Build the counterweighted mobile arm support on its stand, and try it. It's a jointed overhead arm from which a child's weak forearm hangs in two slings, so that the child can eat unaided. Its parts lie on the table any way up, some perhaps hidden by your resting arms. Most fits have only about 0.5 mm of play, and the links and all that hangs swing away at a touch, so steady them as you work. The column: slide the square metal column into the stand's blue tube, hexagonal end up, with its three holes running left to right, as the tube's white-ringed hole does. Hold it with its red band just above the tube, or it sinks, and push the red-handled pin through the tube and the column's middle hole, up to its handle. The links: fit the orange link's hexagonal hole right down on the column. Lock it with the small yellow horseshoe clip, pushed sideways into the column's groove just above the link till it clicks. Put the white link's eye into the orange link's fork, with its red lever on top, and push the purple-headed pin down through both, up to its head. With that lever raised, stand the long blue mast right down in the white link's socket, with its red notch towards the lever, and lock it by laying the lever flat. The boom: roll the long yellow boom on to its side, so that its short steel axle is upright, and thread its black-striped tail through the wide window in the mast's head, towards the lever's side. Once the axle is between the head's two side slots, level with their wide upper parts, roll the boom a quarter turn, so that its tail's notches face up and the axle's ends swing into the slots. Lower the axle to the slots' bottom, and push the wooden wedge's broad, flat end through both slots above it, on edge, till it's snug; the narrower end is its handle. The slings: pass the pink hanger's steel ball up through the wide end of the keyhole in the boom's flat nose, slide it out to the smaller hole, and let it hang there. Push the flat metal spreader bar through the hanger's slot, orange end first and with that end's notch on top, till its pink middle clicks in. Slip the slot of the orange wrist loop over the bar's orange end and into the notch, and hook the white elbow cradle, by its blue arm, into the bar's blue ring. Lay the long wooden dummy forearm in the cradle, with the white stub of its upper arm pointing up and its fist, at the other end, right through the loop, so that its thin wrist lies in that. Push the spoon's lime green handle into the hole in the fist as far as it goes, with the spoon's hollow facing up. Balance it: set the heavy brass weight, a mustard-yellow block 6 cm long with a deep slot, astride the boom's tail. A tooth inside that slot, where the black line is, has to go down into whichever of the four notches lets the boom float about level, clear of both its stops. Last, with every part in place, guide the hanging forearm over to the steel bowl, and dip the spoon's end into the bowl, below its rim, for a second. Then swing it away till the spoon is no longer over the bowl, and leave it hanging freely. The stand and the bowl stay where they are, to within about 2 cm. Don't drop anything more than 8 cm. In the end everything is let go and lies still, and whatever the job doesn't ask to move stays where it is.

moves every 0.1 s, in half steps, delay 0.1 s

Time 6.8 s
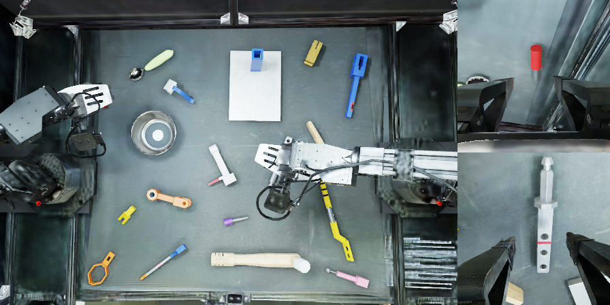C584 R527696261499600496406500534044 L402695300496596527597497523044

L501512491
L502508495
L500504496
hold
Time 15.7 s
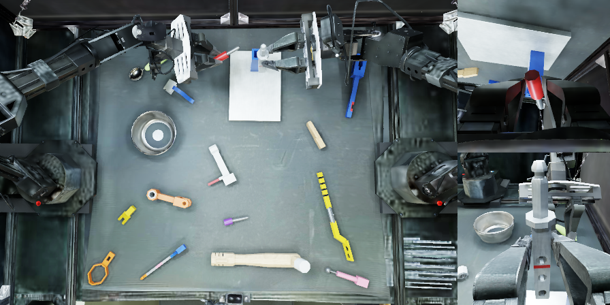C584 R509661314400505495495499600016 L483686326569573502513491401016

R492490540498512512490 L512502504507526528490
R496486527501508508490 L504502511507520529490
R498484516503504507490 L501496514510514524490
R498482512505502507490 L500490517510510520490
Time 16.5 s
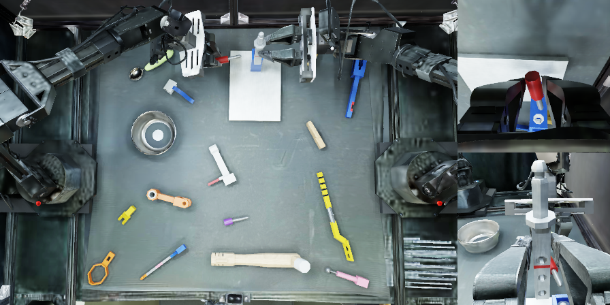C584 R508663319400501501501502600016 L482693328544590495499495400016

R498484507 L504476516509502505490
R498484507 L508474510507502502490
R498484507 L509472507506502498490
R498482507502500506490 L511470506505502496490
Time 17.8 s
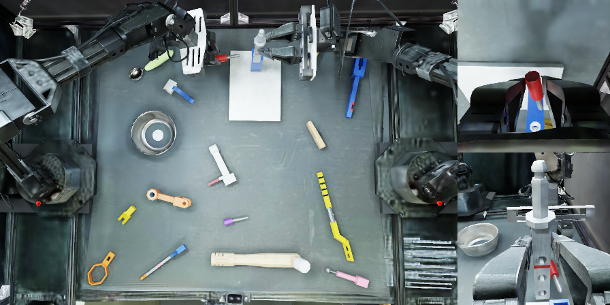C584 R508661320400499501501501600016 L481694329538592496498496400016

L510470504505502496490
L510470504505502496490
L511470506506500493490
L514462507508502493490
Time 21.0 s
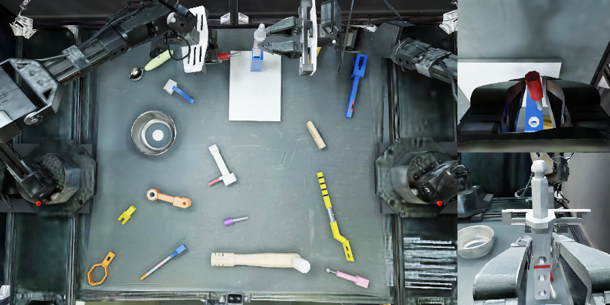C584 R507660323400497501501498600016 L482692330538592497496498400016

R500526522 L530444512511512496490
R500522515498502501490 L529448508509512496490
R499516509 L522456506509510494490
R498510505 L515462505507506495490
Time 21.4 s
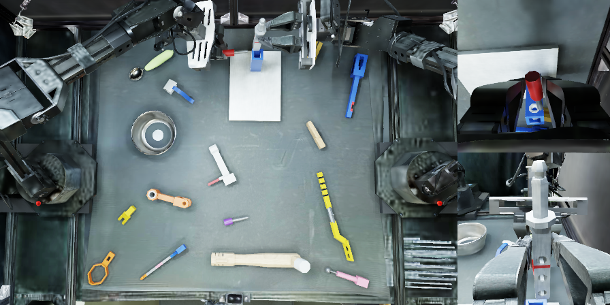C584 R508663327400496501501497600016 L486689331538593496490500400016

R497508503 L508474503506504498490
R499508503 L502482499502504499490
R498508501 L498494494501504502490
R498508501 L495496493501504502490
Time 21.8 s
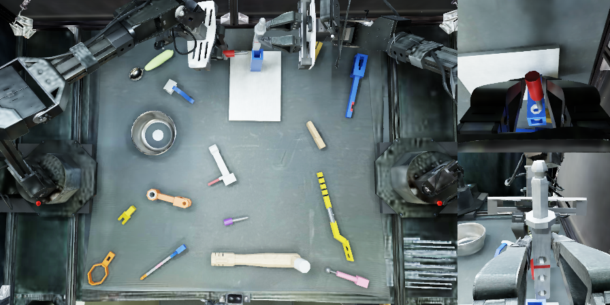C584 R508663327400496501501497600016 L486689331536593495489499401015

R498508501 L496494495501504502490
R498508501 L495494493
R498508501 L495492493501502502490
R499512498 L499486496
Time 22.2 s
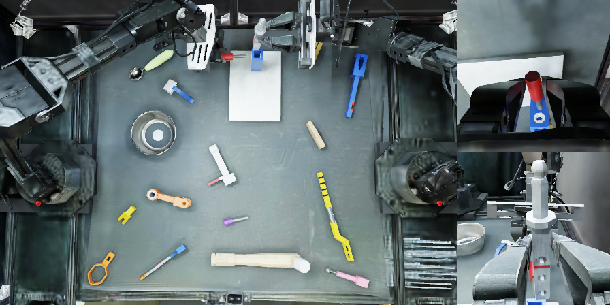C584 R508663327400496501501498600016 L485692330534594494488498401015

R502514495497500497490 L502482499
R503514492 L504480499
R506520489494500496490 L504480499
R506520489494500496490 L504478499
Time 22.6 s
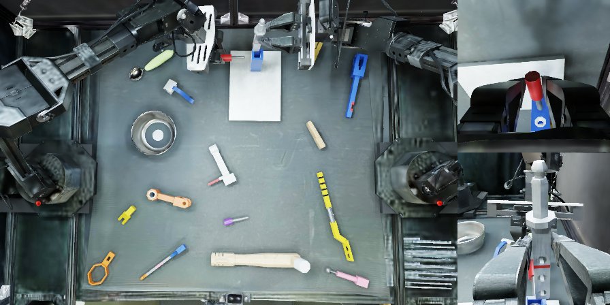C584 R508664327400497501501498600016 L484693330533594493487497401015

R504516490494500496490 L504478499
R503512492 L504478499
R502510493 L504478499
R502508493 L504478499
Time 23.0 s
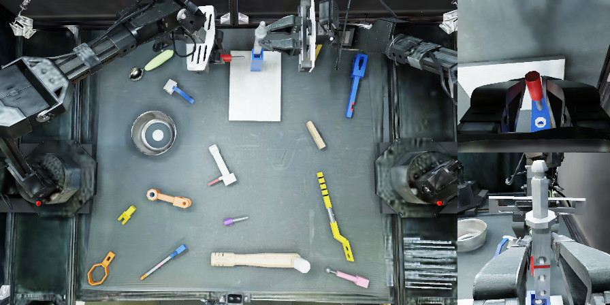C584 R508666327400498502502499600016 L484693330533594493487497401015

R502508493 L504476500
R502508493 L504476500
R502508495 L504478500
R500504496 L506478500
L506478500
R500502496 L504478500
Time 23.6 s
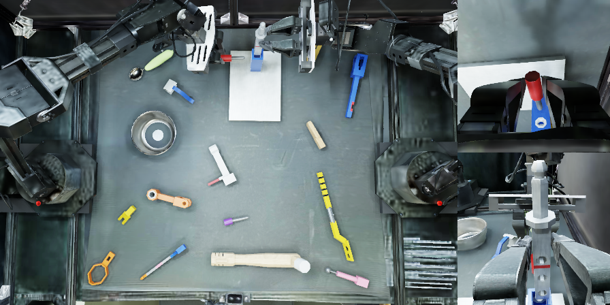C584 R509667326400499502502500600016 L484693329532594493487497401015

L503478503
R500502496 L503478503
L503478503
L503478503
L503478503
L503478503
L503478503
L503478503
R500502500 L494474496505500496490
R499508498 L485470489505500496490
R501514497499498498490 L473476481503502497490
R500520496 L470480478503502497490
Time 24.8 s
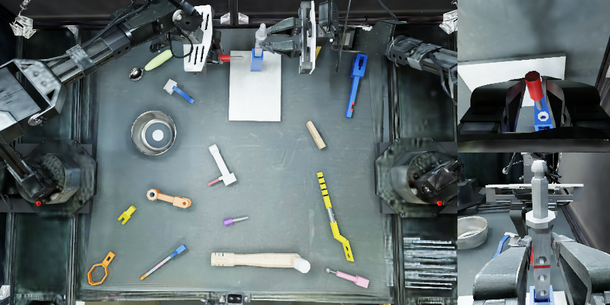C584 R509667326400499502502501600016 L482690328534594495487499401015

R500522496 L470484479
R499520498 L474486482
R499516498 L480492488501500497490
R500514500 L484498493
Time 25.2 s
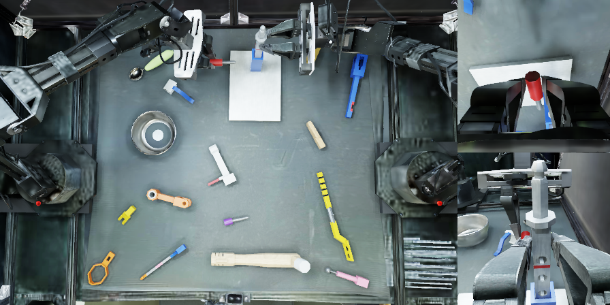C584 R509669326400499501501501600016 L478687324535594495486500401015

R498514501500500500490 L486502497
R498512501 L490508497
R498512501 L492512501499500503490
R501510502 L494514500
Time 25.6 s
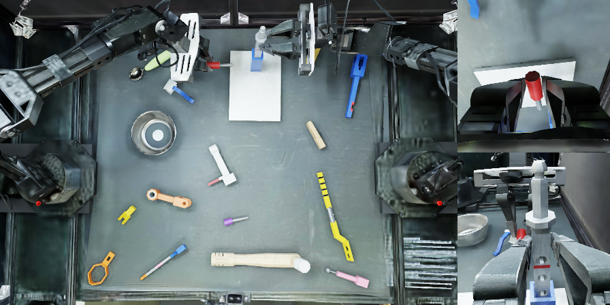C584 R509669326400499501501501600016 L477688323535594496486501401015

R501508502 L493516503
R500506500 L494518500497498503490
R500506500 L494518502
R500508500 L494518502
R500508500 L494516502
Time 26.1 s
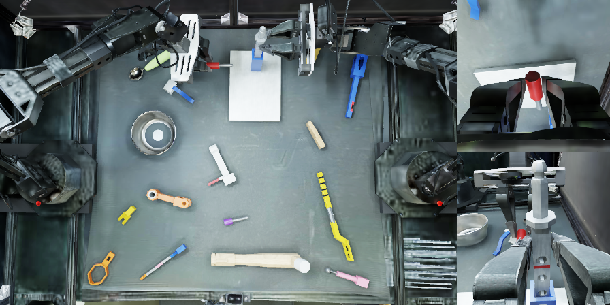C584 R509669326400499501501501600016 L477688323535594496486500401015

R500506500 L494514502
R497506499 L494514502
R500504500 L494514502
L494512502
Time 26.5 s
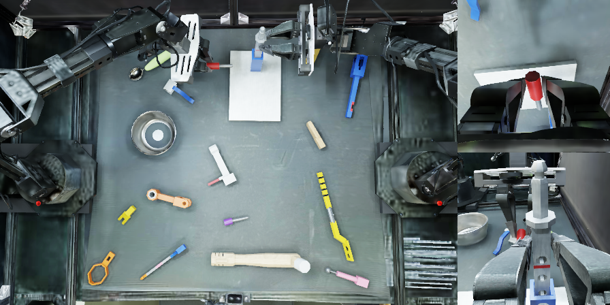C584 R509670326400499501501501600016 L477689323534594495486500401015

L496508501
L496504501
L496504501
L496504501
hold
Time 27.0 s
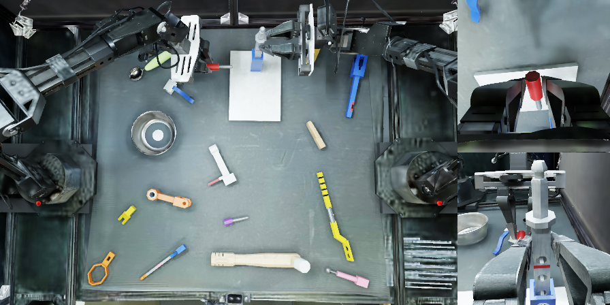C584 R509670326400499501501501600016 L476690323534594495486499401015

hold
hold
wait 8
R500506500 L512498508
R499514498 L524498516500502500490
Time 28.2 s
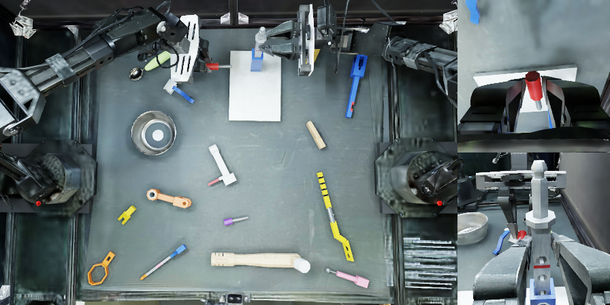C584 R509670326400499501501500600016 L476690323533594495487499401015

R501524497 L535496523
R501526497499500498490 L538492526504504499490
R501520497 L527490519
R501524497 L526488516
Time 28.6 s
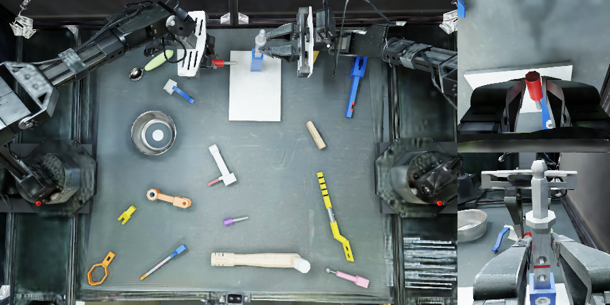C584 R509673326400498501501500600016 L480692327532594494486498401015

R499530498 L527488515
R500532500 L527490513
R499534498497500493490 L523488508
R499538498497500493490 L520488507504504499490
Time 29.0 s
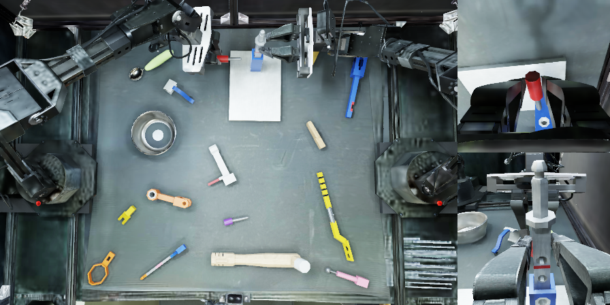C584 R509673326400496501501499600016 L482692329532594494486499401015

R502542499497500493490 L522488506
R502544499497500493490 L521488505
R500528500 L519488503
R499524498499500498490 L515486500
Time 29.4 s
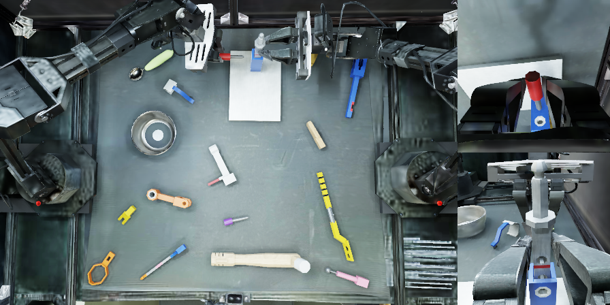C584 R509677326400498501501500600016 L483692331532595494485499401015

R498522501 L514488497
R499518503 L512488497
R498514501 L512488497
R500508500 L512488497
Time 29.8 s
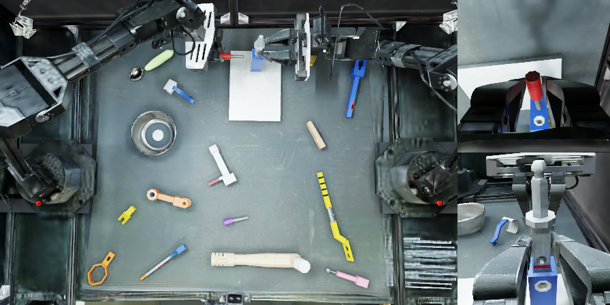C584 R509679326400498502501501600016 L484692331532595494485499401015

L512488497
L512488497
L512488497
L512488497
L512488497
L512488497
L512488497
L511490496
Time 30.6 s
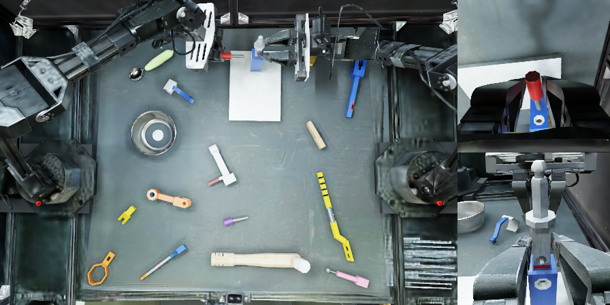C584 R509680326400499502502501600016 L484691331532595495485499401015

L507492497
L504494499
L503496501
L503496501
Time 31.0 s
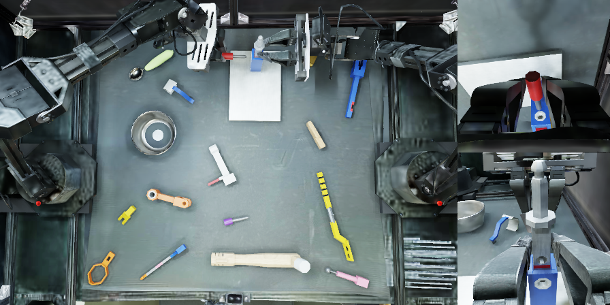C584 R509680326400499501501500600016 L485691330533594495485500401015

L503496501
L500496500
L500496500
L500496500
L500496500
L500496500
L500496500
L500496500
hold
L506496500
L513494499
L518494497
L516500496
L511504496
L504504500
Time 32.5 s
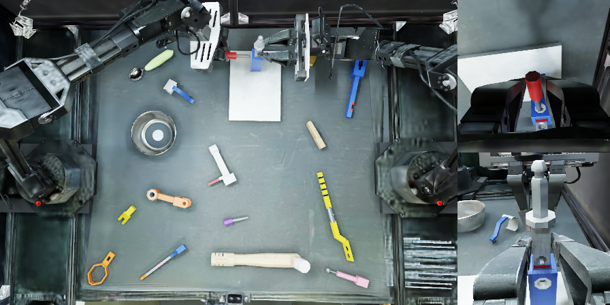C584 R509680326400499501501500600016 L487689330533594495484501401015

L503506501
L503508501
L503506501
L501508502
L501506502
L500508500
L500508500
L500508500
L500508500
L500508500
L501504502
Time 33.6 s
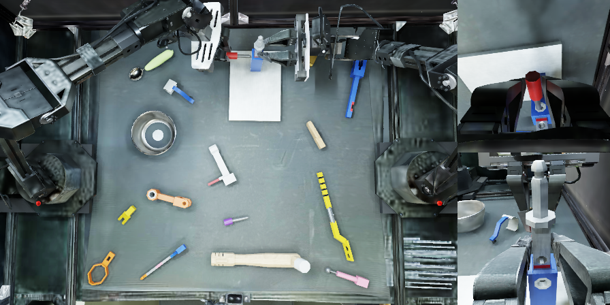C584 R509680326400499501501500600016 L488689330533594495484500401015

hold
hold
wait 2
L506500500
L510500498
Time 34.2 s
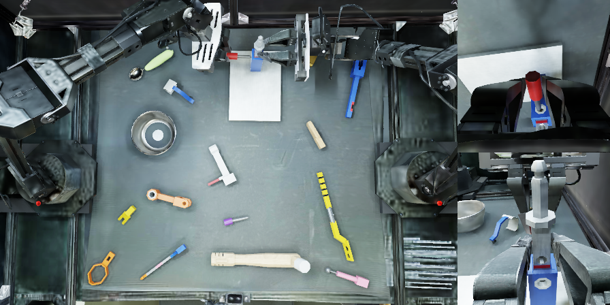C584 R509680326400499501501500600016 L488689330533594495484500401015

L516498496499500498490
L518498491
L514496492
L518496491499502498490
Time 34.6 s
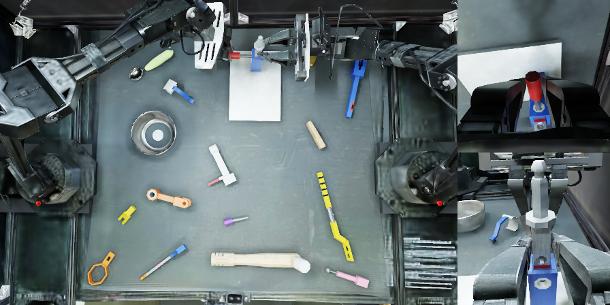C584 R509680326400499501501500600016 L489690330533594495485500401015

L522496491
L522496489
L518496491
L517498493
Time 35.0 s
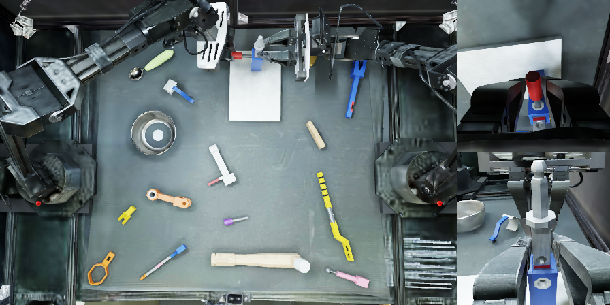C584 R509680326400499501501500600016 L491690330533594495485500401015

L516498496
L514498497502500499490
L511498496
L509498496
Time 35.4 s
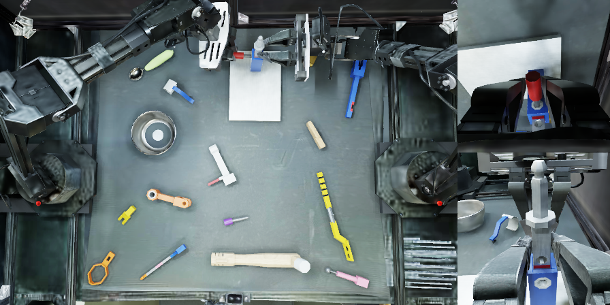C584 R509680326400499501501500600016 L492690331532594495485500401015

L507498497
L507500495
L509498494
L507498497
L505500496
L505500496
L505500496
L507498495
L505500496
L505498496
L505498496
L505498496
L505498496
L505498496
L505498496
R500500500501500502515 L505498496
R500500500501500502515 L505498496
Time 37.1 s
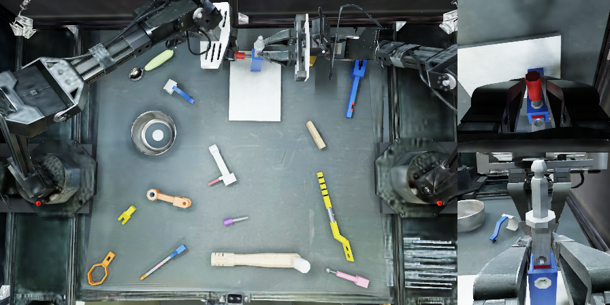C584 R509680326400499501501500600017 L492690330533594495485500401015

R500500500499500503513 L504498499
R501504502
R499504503 L503498497
R499504503 L501498497
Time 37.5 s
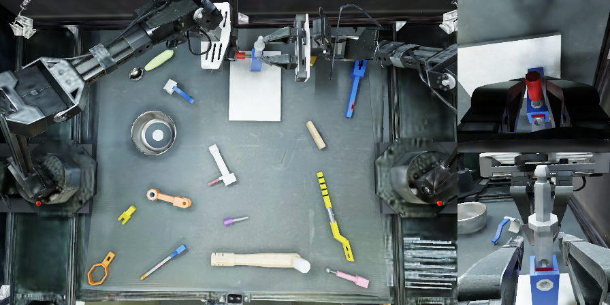C584 R509680325400498500500500600030 L493690330533594495485500401015

R499504503 L501498497
R499504503
R499504503 L501498497
L503498497
L505498496
L509496494502502499490
L510496494
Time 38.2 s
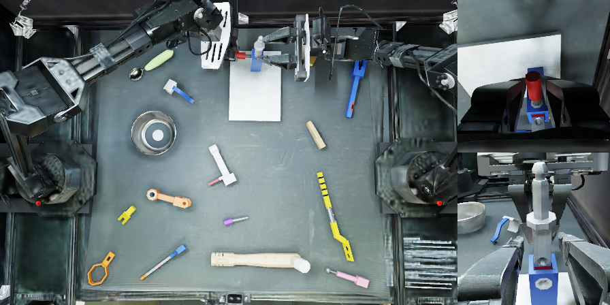C584 R509680326400498501501501600030 L493690330533594496485501401015

L512496493
L516494492
L517494493499502498490
L517496493495502498490
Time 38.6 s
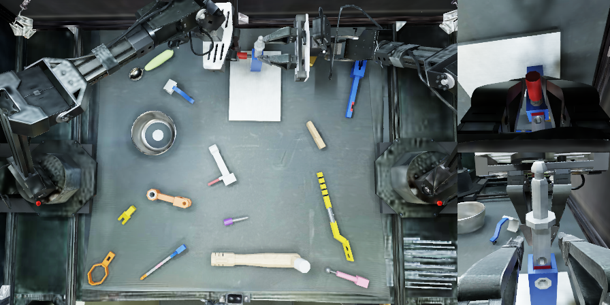C584 R509680326400498501501501600030 L494690331533594496485501401015

L517494493
L515496494499502498490
L519498494
L522496496
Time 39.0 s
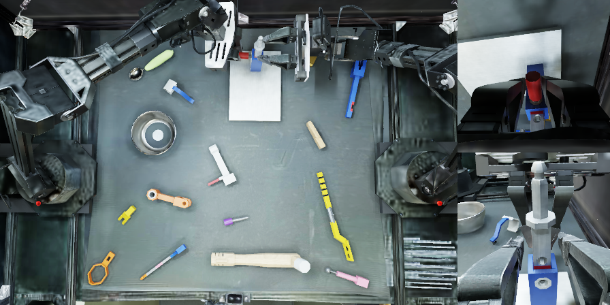C584 R509680326400498501501501600030 L495690331532595494485499401015

L524496490
L525492488500502496490
L528490484500502494490
L528488484502502493490
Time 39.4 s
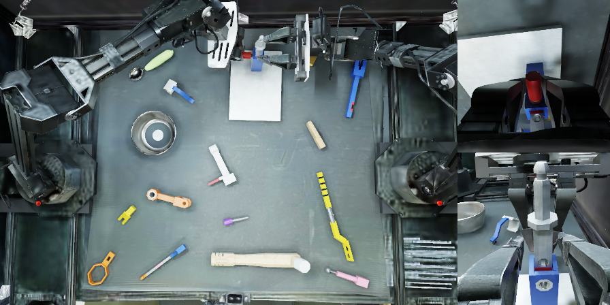C584 R509680326400498501501501600030 L496690331532594494485499401015

L528488483502504493490
L526488483502504493490
L522490485500504496490
L519490484
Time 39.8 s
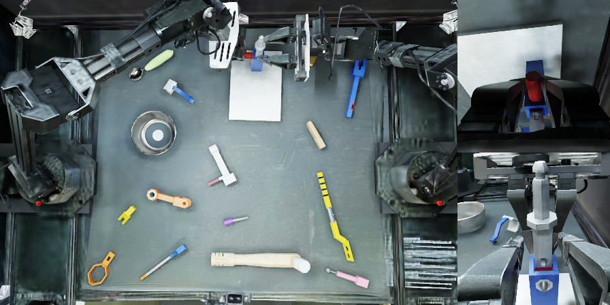C584 R509680326400498501501501600030 L497690331533594495485499401015

L515492488
L510492492501502497490
L506494493
L502496495502502499490
L497498497
L497496499
L497496497
L497496497
L497498497
L495498498
L497496497
L497496497
L496498500
L497498497
L495498498
L497498497
L496498500
L495498498
L495498498
L497496497
L496498500
L496498500
L496498500
L497496497
L496498500
L497500499
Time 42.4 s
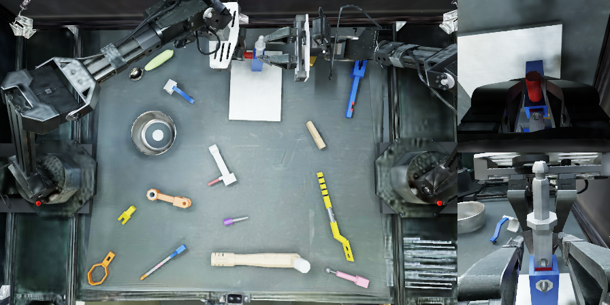C584 R509680326400498501501501600030 L497691331533594495485500401015

L501500502
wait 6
R526500500500500500509 L501500502501500502526
R554500500500500500509 L501500502501500502526
R561486486499498498505 L500496500501500502521
R555470472497496499500 L495496504
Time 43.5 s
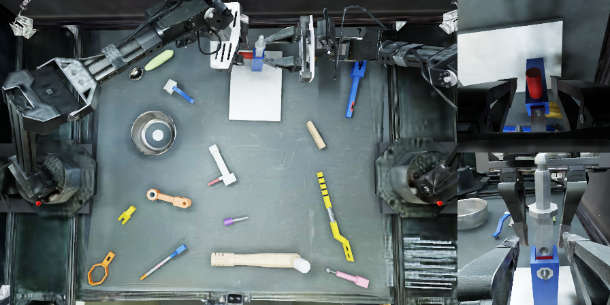C584 R513681325400498501501501600038 L498690330534594495484500401038

R530454445495490498511 L488486507
R511448429492488497511 L484476508
R501448426494488496507 L482468509
R491456418491482495500 L476450510502500499500
